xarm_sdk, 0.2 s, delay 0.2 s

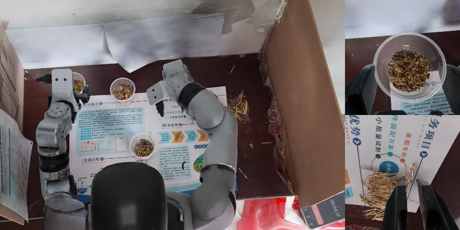R 345 -124 28, 2 -21 -98, 98 21 -2, 12. L 364 166 96, 75 -8 -66, -11 -99 0, 62. Camera -95 -55 1179, 32 -2 -95, -6 -100 0
right.set_servo_cartesian([345.4, -124.4, 27.7, -178.6, 11.8, 102.4])
right.set_gripper_position(123)
left.set_servo_cartesian([364.1, 166.4, 95.9, 180.0, -49.0, -6.1])
left.set_gripper_position(644)

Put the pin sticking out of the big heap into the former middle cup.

right.set_servo_cartesian([347.0, -124.4, 17.2, -179.2, 11.9, 102.5])
right.set_gripper_position(125)
left.set_servo_cartesian([364.2, 166.2, 96.2, 179.9, -49.1, -6.0])
left.set_gripper_position(502)
